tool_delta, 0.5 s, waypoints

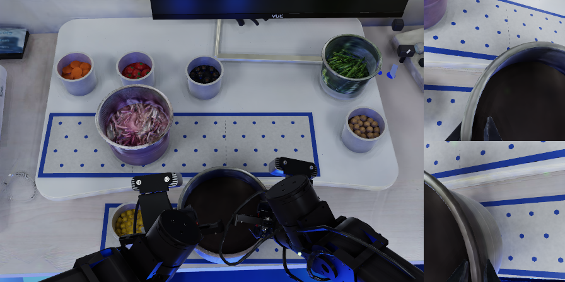R 97 777 304, -28 80 53, 94 34 -2, 14. L -41 769 309, 23 62 75, 94 -35 0, 15. Camera 857, 1 86 50, 100 -1 0

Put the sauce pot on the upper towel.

R508493497504503501486 L504503499499501498485
